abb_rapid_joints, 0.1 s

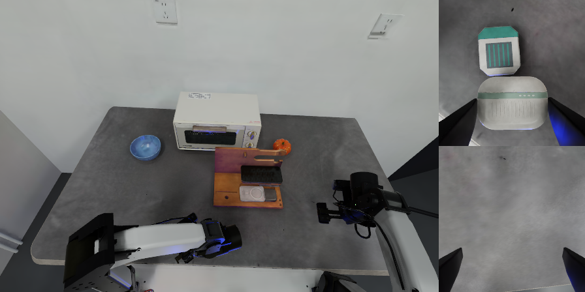R joints -11 61 55 -68 3 -7, 202 -351 138, 23 -10 -97, -8 -99 9, 87. L joints -71 92 57 -63 -24 -110, 145 105 56, 33 26 -91, 61 -79 0, 60. Camera -70 46 812, 64 -1 -77, 2 -100 3
T_ROB_R: MoveAbsJ [-11.4,61.2,55.3,-67.8,3.1,-7.0], vmax, fine, tool0;
T_ROB_R: g_MoveTo 87.0;
T_ROB_L: MoveAbsJ [-70.6,92.4,57.1,-62.7,-24.2,-110.2], vmax, fine, tool0;
T_ROB_L: g_MoveTo 60.4;

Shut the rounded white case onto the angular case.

T_ROB_R: g_MoveTo 87.8;
T_ROB_L: MoveAbsJ [-70.3,91.6,56.7,-64.1,-25.2,-112.8], vmax, fine, tool0;
T_ROB_L: g_MoveTo 19.9;
